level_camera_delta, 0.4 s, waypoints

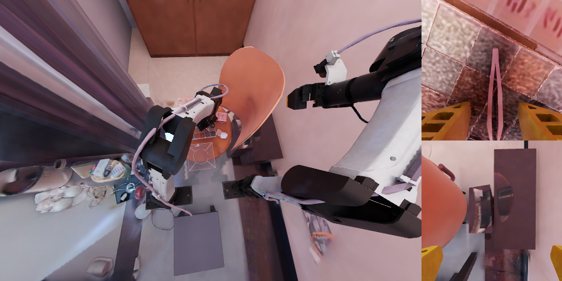R 335 318 253, -6 89 45, 99 1 12, 94. L 0 602 290, -8 99 12, 80 -1 60, 41. Camera 631, 5 95 31, 100 -6 0

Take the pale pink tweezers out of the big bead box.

R500500500 L500500500500500500490
